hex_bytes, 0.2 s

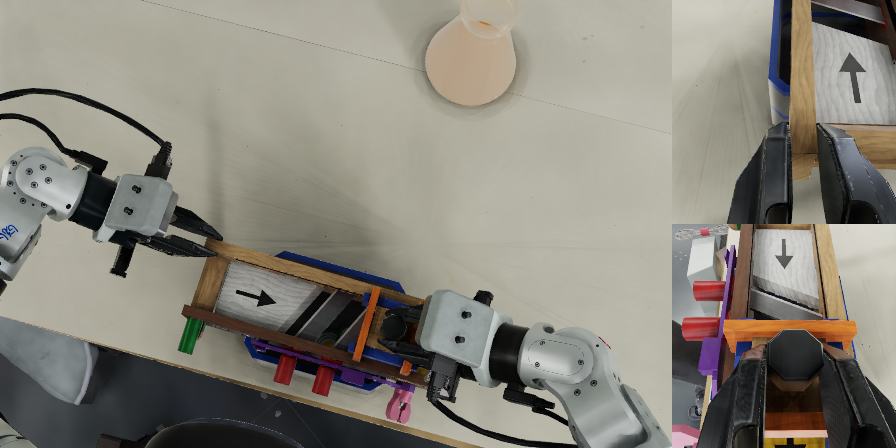R 52 773 105, -83 50 26, 29 -1 96, 22. L -123 808 193, 83 50 -25, -29 0 -96, 12. Camera 918, 0 97 25, 100 0 0

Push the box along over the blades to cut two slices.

7DA7FF7CF800800800FFF800800800800800800FFF
